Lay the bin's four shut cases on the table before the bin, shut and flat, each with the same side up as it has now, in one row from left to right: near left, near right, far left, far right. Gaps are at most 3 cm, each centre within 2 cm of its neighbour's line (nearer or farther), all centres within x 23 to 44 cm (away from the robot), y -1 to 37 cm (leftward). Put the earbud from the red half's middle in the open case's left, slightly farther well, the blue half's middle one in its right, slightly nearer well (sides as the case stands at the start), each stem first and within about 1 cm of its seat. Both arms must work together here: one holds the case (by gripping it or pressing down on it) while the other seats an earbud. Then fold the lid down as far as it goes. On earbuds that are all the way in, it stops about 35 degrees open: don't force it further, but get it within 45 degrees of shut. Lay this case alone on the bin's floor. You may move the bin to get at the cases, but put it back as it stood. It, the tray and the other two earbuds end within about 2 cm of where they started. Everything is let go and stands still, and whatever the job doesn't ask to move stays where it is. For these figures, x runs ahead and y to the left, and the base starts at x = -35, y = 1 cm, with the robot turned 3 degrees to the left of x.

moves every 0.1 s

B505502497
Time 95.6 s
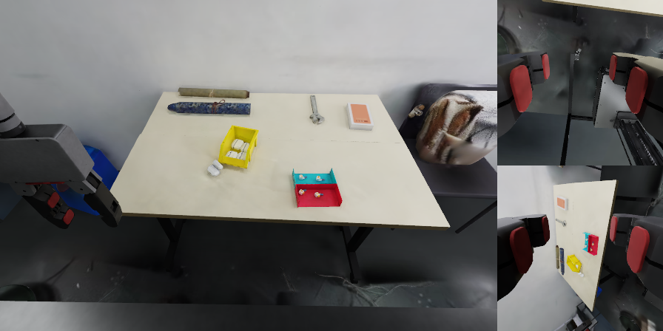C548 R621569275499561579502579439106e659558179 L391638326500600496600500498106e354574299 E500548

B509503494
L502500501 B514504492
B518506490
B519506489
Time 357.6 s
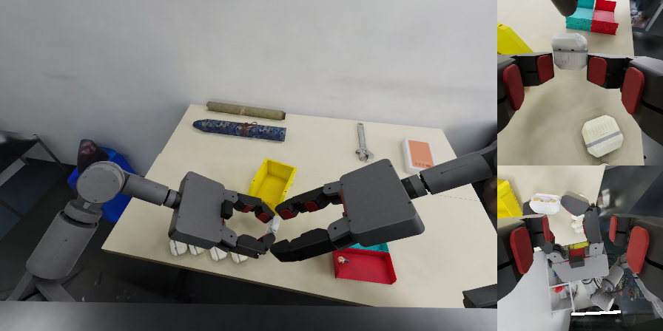C548 R514638321421561501483480404106e624617275 L509662331581558499499500400028e392626275 E500548

R501498501
hold
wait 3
R498505499
R496510498
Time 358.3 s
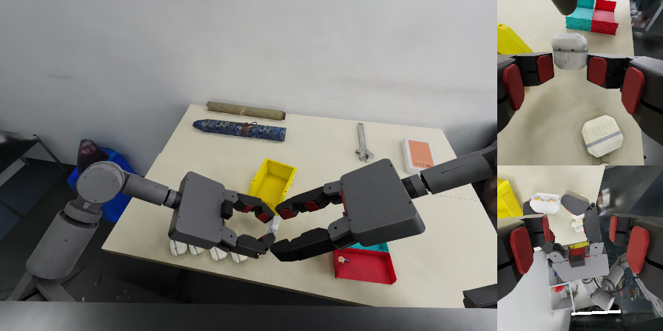C548 R514639321421561501483479404106e624617275 L509662331581558499499500400028e392626275 E500548

R495513498
R494513498
R496510499
R498507499
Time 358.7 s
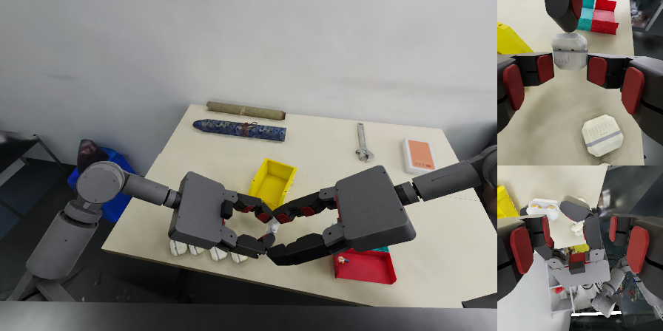C548 R512643321421561501483479404106e623619272 L509662331581558499499500400028e392626275 E500548

R499505499
R500505499
R500504499
R500503499
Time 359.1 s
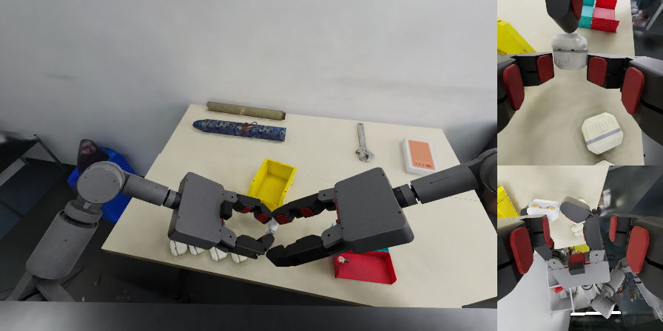C548 R512645321421561501483480403106e623620271 L508663331581559499499499400028e392626275 E500548

hold
hold
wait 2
R502498500
R504496500
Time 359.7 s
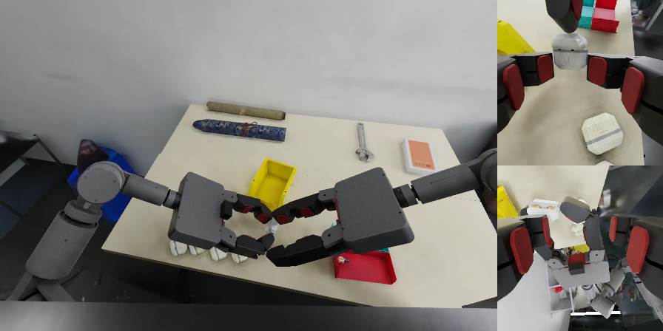C548 R512644321421561501483480403106e623620271 L509662331581559499499500400028e392626275 E500548

R510493500
R516490500
R526487500
R535485499 L499502500
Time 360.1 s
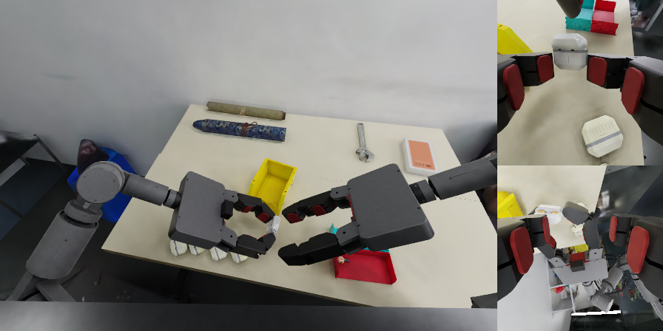C548 R521640320421561501483479404106e628617272 L509662331581558499499500400028e392626276 E500548

R540478501 L497498501500499502490
R541472504 L495495502500499504490e494494510
R542466508 L490488504501500508490e495487523
R543463508 L484482506502500511490
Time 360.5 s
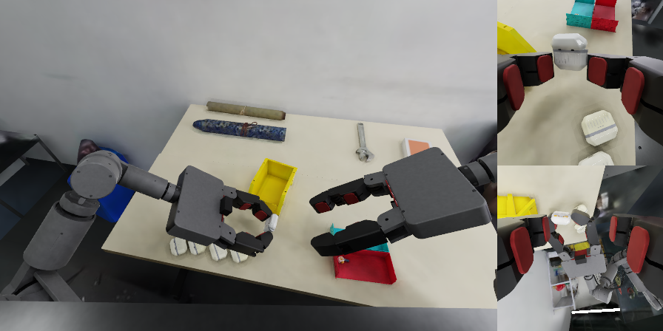C548 R538628322421561501483479404106e637610275 L506658331576565500499500400028e391622282 E500548

R543462509 L481479508502500513490
R544462509 L480477508502500514490
R534470507 L476480511502500515490
R525478505 L473484513502500515490
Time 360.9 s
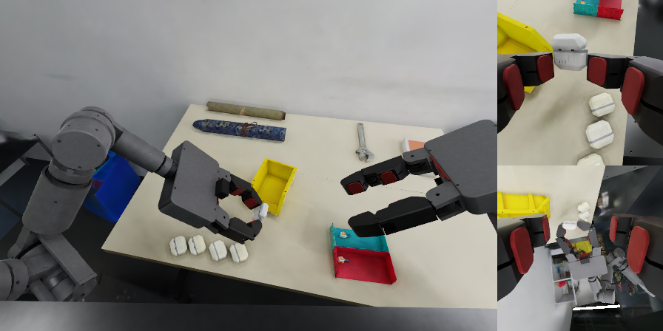C548 R554614325421561501482479404106e644599280 L497649336561579502499503400028e395609297 E500548

R513489502 L469490516502500515490e500458533
R504497501 L467494518502500516490e498457530
L464496520502500517490
L463497521502500517490
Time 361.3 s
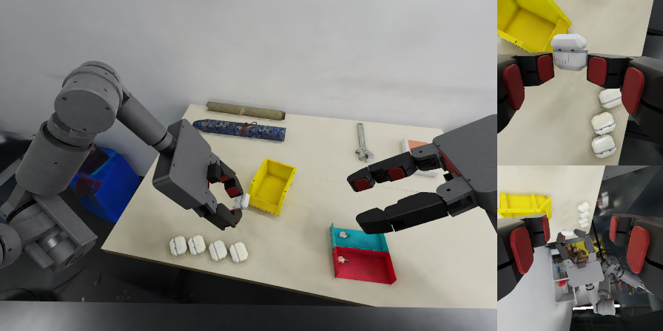C548 R556612325421561502482480404106e645597281 L483647343541591504498506400028e396592308 E500548

L464497520502500516490
L464497520502500516490
L464497520502500516490e508462512
L464496520502500516490e510463510
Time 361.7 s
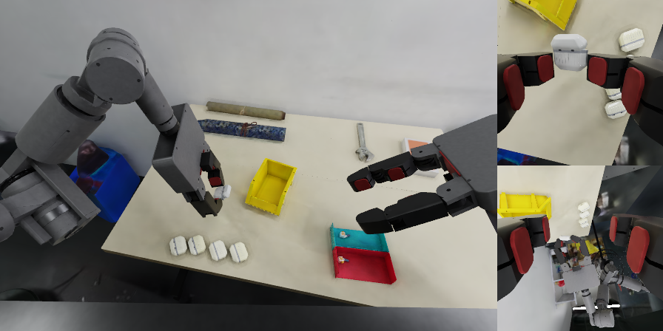C548 R556612325421561501482480404106e645597281 L468646352519598507497508400028e400577314 E500548

L467497518502499515490
L470498517502499514490
L478498512501500510490
L486498508500500506490
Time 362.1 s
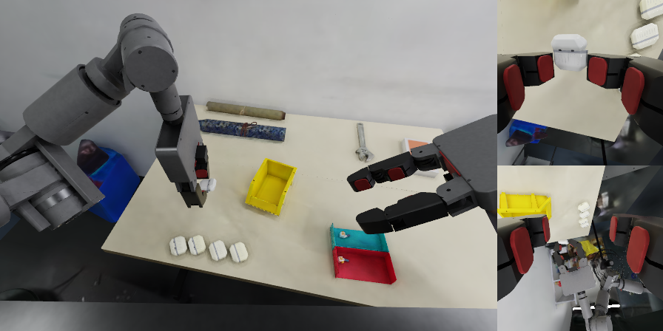C548 R556612325421561501482480404106e645597281 L457645358502600509496509400028e405568316 E500548

L494499504500500503490
L498500501
hold
hold
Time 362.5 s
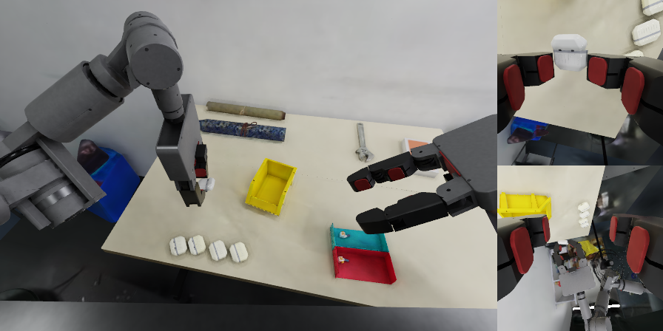C548 R556612325421561501482480404106e645597281 L456645358500600509496509400028e406567316 E500548

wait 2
B501501494
B502502489
B503502484
B504503481
B505503479
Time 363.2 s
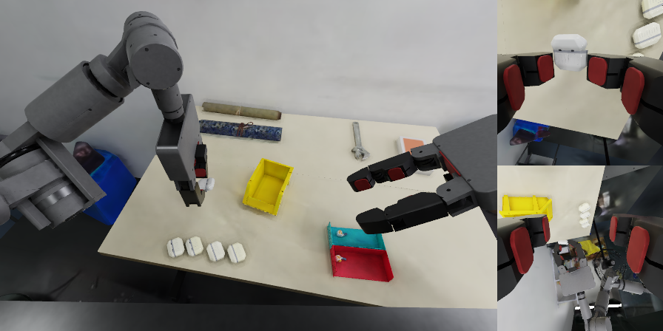C548 R557612325421561502482480404106e645597280 L457645358500600509495509400028e406567316 E500548

B506504478
B506504477
B506504477
B506504477
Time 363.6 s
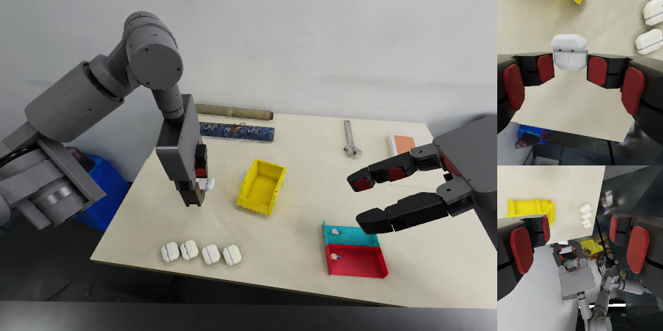C548 R563614320421561502482480404106e651599275 L463646353500600509495509401028e413569311 E500548

B506504477
B506504477
B506503477
B505503477
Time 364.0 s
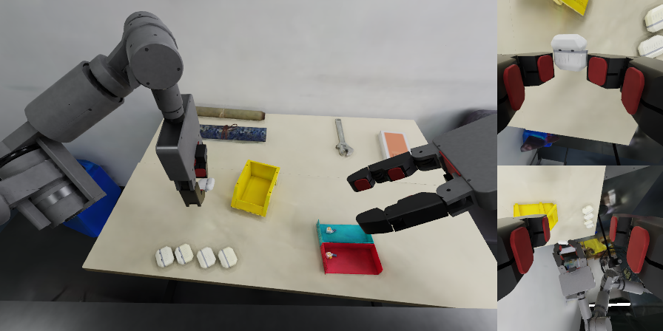C547 R562610325421561503481480404106e649594280 L462642359500600509494509401028e411564318 E500548

B505504478
B505504478
B506504478
B506504477
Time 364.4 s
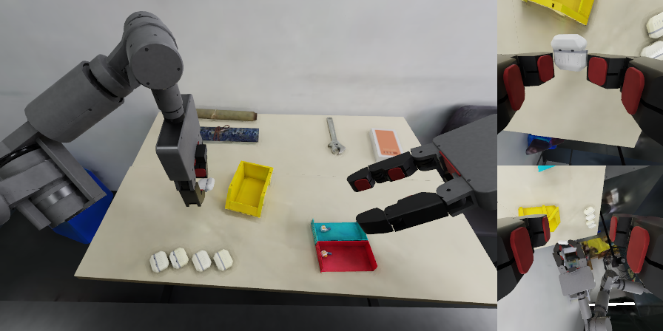C547 R561610325421561503481480404106e649594280 L462642359500600509494509401028e411564318 E500548

B506504477
B506504477
B506504477
B506504477
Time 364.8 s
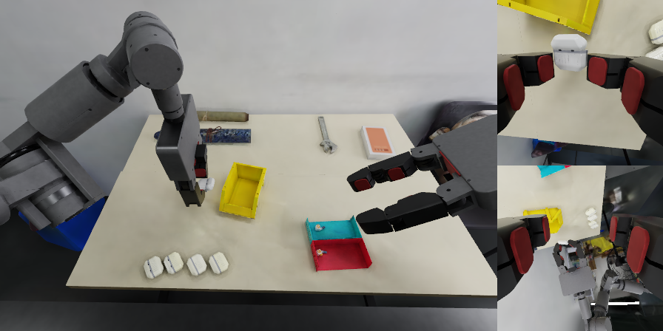C547 R562611324421561502482480404106e650596279 L462643357500600509495509401028e412565315 E500548

B505504477
B505504477
B505504478
B506504478
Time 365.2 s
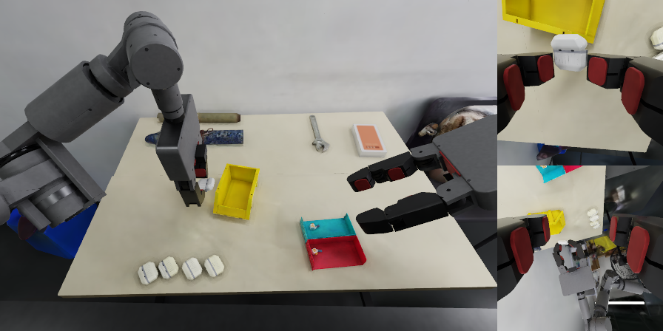C547 R562611324421561502482480404106e650596279 L462643357500600509495509401028e412565315 E500548

B506504478
B506504477
B506504477
B505504477
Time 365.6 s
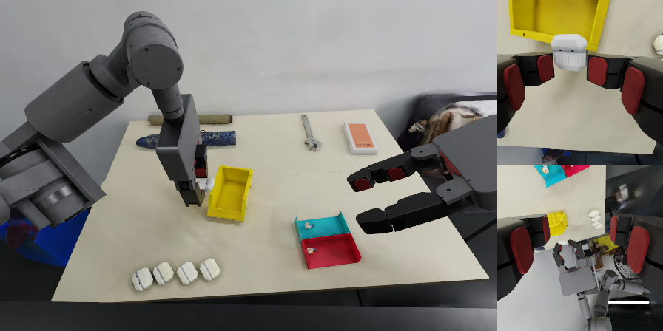C549 R564613322421561503480480404106e651597276 L465645357500600509493509401028e413567316 E500548

B505504477
B505504477
B506504477
B506504477
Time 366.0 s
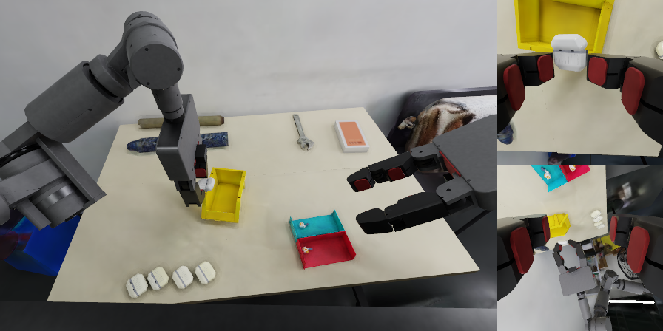C549 R564613322421561503480480404106e651597276 L465645357500600509493509401028e413567316 E500548

B506504477
B505504478
B505504478
B505504478
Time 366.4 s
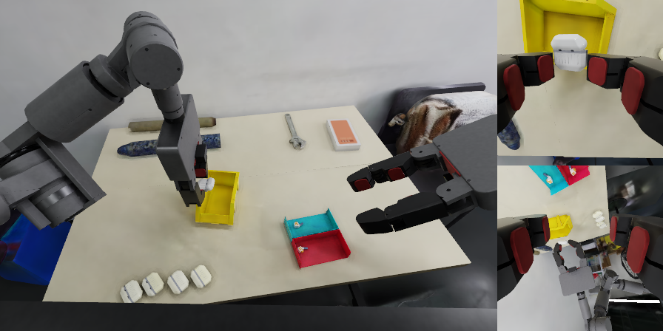C549 R564613322421561503480480404106e651597276 L465645357500600509493509401028e413567316 E500548

B505504477
B506504477
B506504477
B505504483
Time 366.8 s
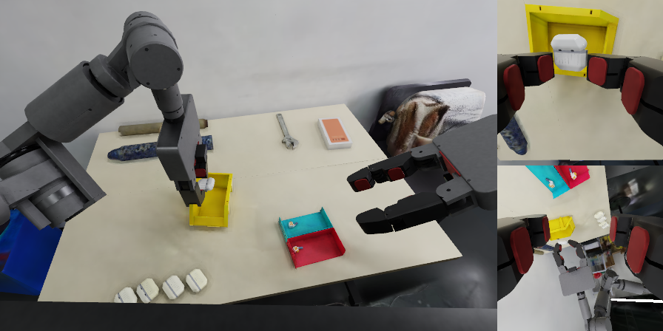C548 R564612326421561501483480404106e653597282 L464645358500600509497509400028e413567315 E500548

B503503489
B502502493
hold
hold
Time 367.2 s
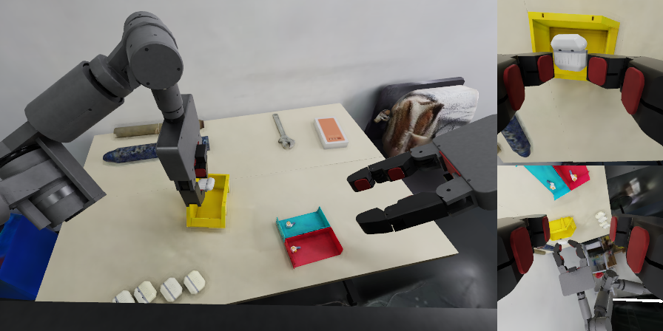C547 R563613325421561502482480404106e651597280 L463645358500600509495509401028e412567316 E500548

hold
hold
hold
L501508501501500500490
L501515502503501500490
